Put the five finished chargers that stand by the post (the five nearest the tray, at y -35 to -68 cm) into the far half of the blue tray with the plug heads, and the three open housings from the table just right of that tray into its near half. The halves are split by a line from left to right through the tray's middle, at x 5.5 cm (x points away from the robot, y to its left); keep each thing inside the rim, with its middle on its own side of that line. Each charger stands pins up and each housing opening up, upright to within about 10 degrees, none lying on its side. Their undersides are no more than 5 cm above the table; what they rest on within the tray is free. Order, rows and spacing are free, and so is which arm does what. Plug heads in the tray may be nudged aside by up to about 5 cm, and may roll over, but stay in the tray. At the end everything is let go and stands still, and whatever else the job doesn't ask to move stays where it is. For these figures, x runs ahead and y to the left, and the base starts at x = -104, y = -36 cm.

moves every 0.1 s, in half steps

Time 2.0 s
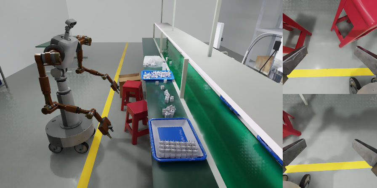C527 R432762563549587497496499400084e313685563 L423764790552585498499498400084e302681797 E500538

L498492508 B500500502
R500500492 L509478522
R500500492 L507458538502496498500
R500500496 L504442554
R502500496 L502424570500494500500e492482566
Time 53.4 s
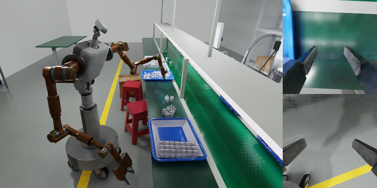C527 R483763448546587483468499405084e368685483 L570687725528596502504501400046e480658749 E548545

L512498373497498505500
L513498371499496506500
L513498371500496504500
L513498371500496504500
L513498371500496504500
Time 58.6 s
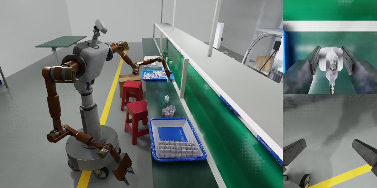C527 R482763448546587483467499406084e368685483 L586690727537593500500500400032e485655750 E548545

L504500631500502500490
L504500631500504500490
L504500631
L505508626500502500490
L504518619
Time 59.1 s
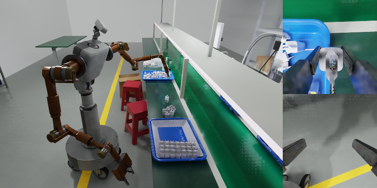C527 R482763448546587483467499406084e368685483 L587692762537593499496500400032e479647761 E548545

L503540585
L501560555
L500556527
L499548506
L500532500
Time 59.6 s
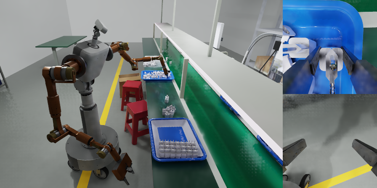C527 R482763448546587483467499405084e368685483 L588704773537593499497500400032e478647761 E548545

L500518500
L500508500
hold
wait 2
L500500500500502500514
L500500500500502500510
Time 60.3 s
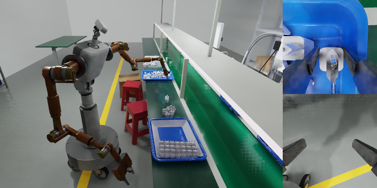C527 R482763448546587483467499405084e368685483 L588705773537593498496500400041e478648761 E548545

hold
hold
hold
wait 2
L500488500
L500476500
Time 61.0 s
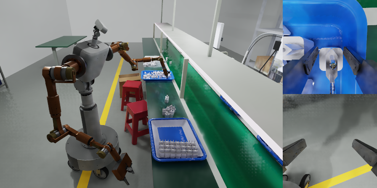C527 R482763448546587483467499405084e368685483 L588705772537593498496500400043e478647761 E548545

L499450493500504500500
L498428487500508500500
L493430461500516500500
L490442432502522501500
L487468403500530500500
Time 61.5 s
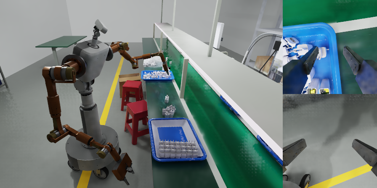C527 R482763448546587483467499405084e368685483 L587687761537593494482501402043e479643764 E548545

L483488381500536500500
L480498373500540500500
L480500373500544500500
L481500371500548500504
L481500371500550500500
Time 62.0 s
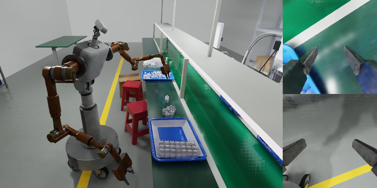C527 R482763448546587483467499405084e368685483 L581687727531593480443501418045e481646760 E548545

L481500371499550502500
L481500371499552502500
L483498372500552500500
L483498372498552499500
L483498372498552499505
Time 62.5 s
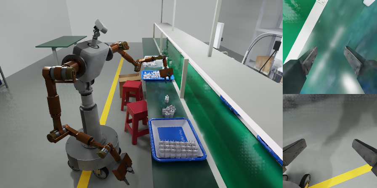C527 R482763448546587483467499405084e368685483 L576688692516593467411500455048e493648751 E548545

L481498371500550500505
L482496369500546500500
L482498369500544500500
L483498372498540499500
L483496372498536499500
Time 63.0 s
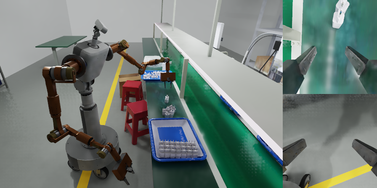C527 R482763448546587483467499405084e368685483 L570688657501593463400500496051e508651733 E548545

L487498392500528500500
L489498409500520500500
L491496439500512500500
L496496464500506500500
L499500484
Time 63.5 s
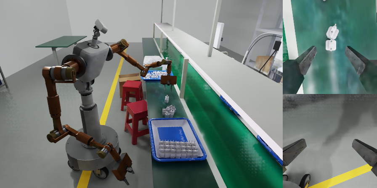C527 R482763448546587483467499406084e368685483 L567687639495593463401499510051e515653719 E548545

L498500495
hold
hold
L499512497
L499526493
L500550491
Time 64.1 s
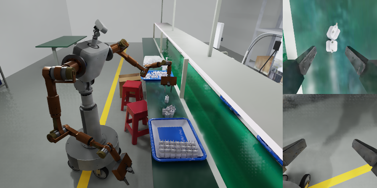C527 R482763448546587483467499406084e368685483 L568691638496593463401499510051e514654719 E548545

L498570487
L497562494
L496550498
L498536499
L498526499
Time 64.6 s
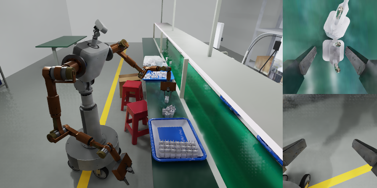C527 R482763448546587483467499406084e368685483 L567705637495593463401499510051e510658718 E548545

L500514500498500499460
L500504500500500500460
L498502499500500500468
L500500500500500500468
L500500500500500500468
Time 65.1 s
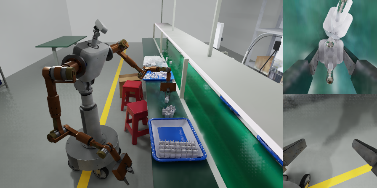C527 R482763448546587483467499405084e368685483 L567706637496593463401499510033e509658718 E548545

hold
L500488500
L500476500
L501454507500498500490
L502432514
L506438546500488500490
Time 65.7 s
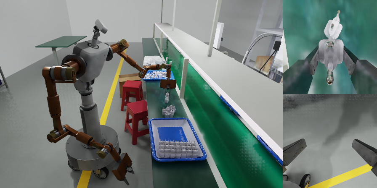C527 R482763448546587483467499406084e368685483 L567696639496593463400499508033e510656720 E548545

L506450575500480500490
L505474604500472500490
L507492621500466500490
L505500629502462501490
L507500630500458500490
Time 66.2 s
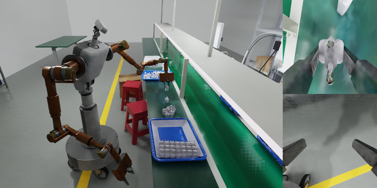C527 R482763448546587483467499406084e368685483 L569690668507593463403498478033e500653739 E548545

L506502632500454500490
L505504631502452501490
L504504628502452501490
L504502628500450500490
L504502631500448500490
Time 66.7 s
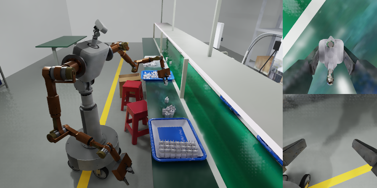C527 R482763448546587483467499406084e368685483 L571690703523593471424498435033e482651755 E548545

L505502631500448500490
L504502628502452501490
L505502626502452501490
L506500627501454498490
L506500627501456498490
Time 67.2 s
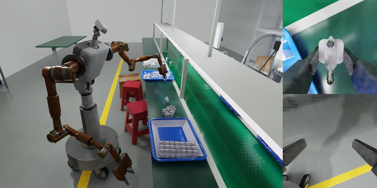C527 R482763448546587483467499406084e368685483 L574689738534593486461500408033e471649762 E548545

L505502626500458500490
L505500626500462500490
L505512617500470500490
L505526608500476500490
L503546573500484500490
